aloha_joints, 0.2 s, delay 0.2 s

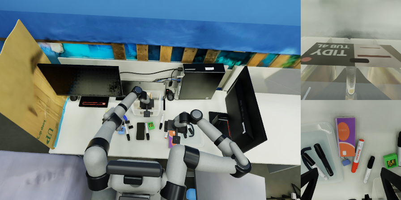R joints -18 82 -15 -141 -19 -47 -85, 311 -192 181, 0 1 -100, 4 100 1, 89. L joints -50 -4 -38 -41 -75 -58 -63, 531 -7 57, 5 -1 -100, -6 100 -1, 13. Camera -107 -45 1202, 53 1 -85, 5 -100 2
[-0.879, -0.075, -0.655, -0.711, -1.306, -1.011, -1.101, 0.14, -0.307, 1.438, -0.260, -2.470, -0.339, -0.828, -1.477, 0.99]

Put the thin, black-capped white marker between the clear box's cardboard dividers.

[-0.877, -0.077, -0.655, -0.708, -1.307, -1.015, -1.101, 0.10, -0.307, 1.438, -0.260, -2.470, -0.339, -0.828, -1.477, 0.99]
